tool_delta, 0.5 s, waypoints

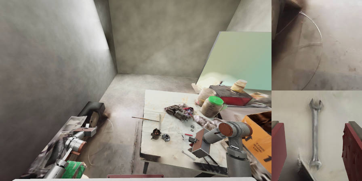R 375 691 263, -15 98 12, 61 0 79, 32. L -425 816 489, -1 66 75, 100 3 0, 84. Base. Camera 801, 0 61 80, 100 0 0

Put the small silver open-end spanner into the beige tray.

R463499589500479501501 L500500500500500500500 B500500500
